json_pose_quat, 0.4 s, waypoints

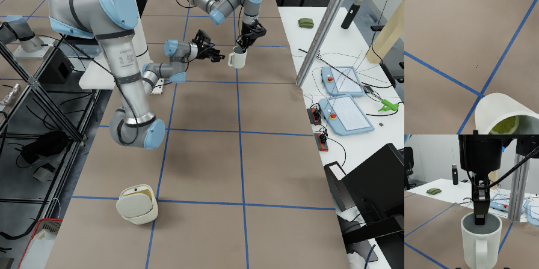R 476 -74 261, 79 45 -42, 49 -87 0, 51. L 616 3 232, 0 0 -100, -87 -50 0, 6. Camera 437 -1115 1020, -4 56 -83, 100 5 -1
{"right": {"position": [0.476, -0.074, 0.261], "rotation": [0.138, -0.816, -0.212, -0.519], "gripper": 0.051}, "left": {"position": [0.616, 0.003, 0.232], "rotation": [0.002, 0.866, -0.501, -0.002], "gripper": 0.006}}

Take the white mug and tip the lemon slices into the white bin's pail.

{"right": {"position": [0.532, -0.043, 0.234], "rotation": [0.137, -0.817, -0.212, -0.519], "gripper": 0.050}, "left": {"position": [0.615, 0.002, 0.232], "gripper": 0.000}}
